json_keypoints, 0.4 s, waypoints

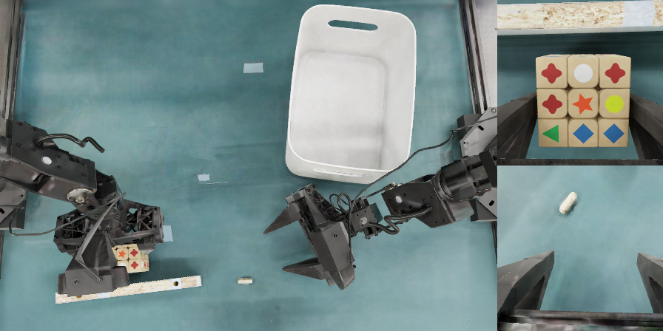R -135 -49 44, -30 82 -49, 88 43 19, 61. L -133 196 53, -38 -3 -92, -8 100 0, 56. Camera -169 -9 810, 22 1 -97, -2 -100 -1
{"right": {"points": [-99.2, -147.6, 103.1, -171.2, -67.1, 36.9, -99.6, -31.8, 51.9]}, "left": {"points": [-87.1, 200.3, 163.9, -136.2, 234.4, 53.1, -130.2, 158.4, 53.3]}}

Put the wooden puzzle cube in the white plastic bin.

{"right": {"points": [-99.3, -147.4, 103.2, -171.3, -66.8, 37.1, -99.7, -31.5, 52.1]}, "left": {"points": [-87.2, 199.3, 206.4, -135.4, 226.2, 95.7, -130.9, 166.3, 95.5]}}
